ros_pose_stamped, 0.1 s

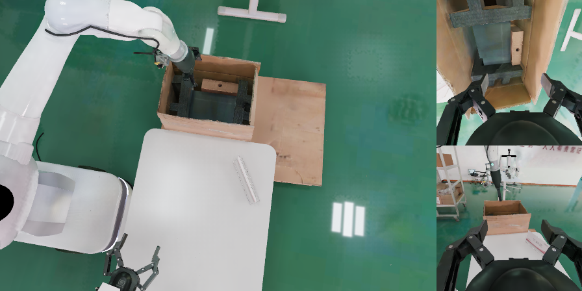R 374 -37 475, 16 98 -12, 99 -15 8, 95. L 395 577 278, 18 20 -96, -4 98 20, 94. Camera 570 30 1416, -4 24 -97, 98 18 0
right_pose: {position: {x: 0.3739, y: -0.0374, z: 0.4752}, orientation: {x: -0.552, y: -0.507, z: -0.521, w: 0.409}}
right_gripper: {position: 0.0948}
left_pose: {position: {x: 0.3950, y: 0.5771, z: 0.2782}, orientation: {x: -0.012, y: 0.991, z: 0.100, w: 0.092}}
left_gripper: {position: 0.0939}

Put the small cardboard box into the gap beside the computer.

finished: true
